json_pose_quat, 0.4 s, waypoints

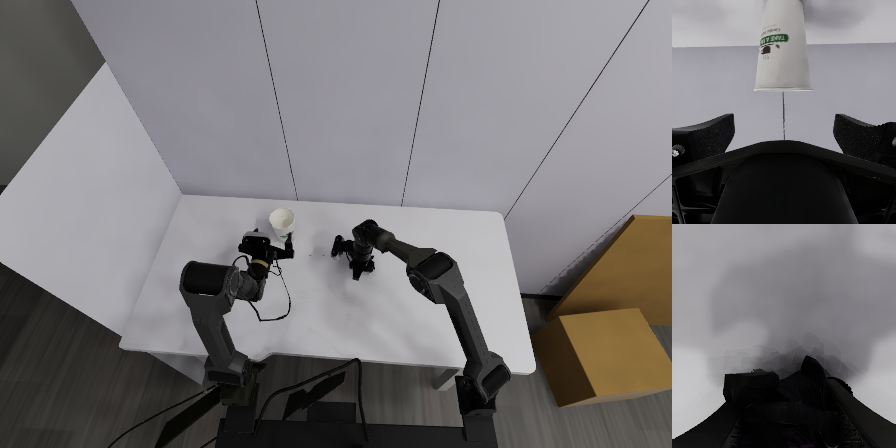R 381 -8 14, 7 6 -100, 98 -21 6, 37. L 403 260 156, 96 -10 -27, 11 99 0, 99. Camera -190 27 1077, 57 4 -82, 4 -100 -2
{"right": {"position": [0.381, -0.008, 0.014], "rotation": [0.001, -0.776, -0.629, -0.046], "gripper": 0.037}, "left": {"position": [0.403, 0.260, 0.156], "rotation": [0.604, 0.044, 0.795, -0.032], "gripper": 0.099}}

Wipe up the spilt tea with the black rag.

{"right": {"position": [0.413, -0.052, 0.023], "rotation": [0.001, -0.777, -0.629, -0.032], "gripper": 0.034}, "left": {"position": [0.403, 0.260, 0.157], "rotation": [0.601, 0.045, 0.798, -0.033], "gripper": 0.100}}
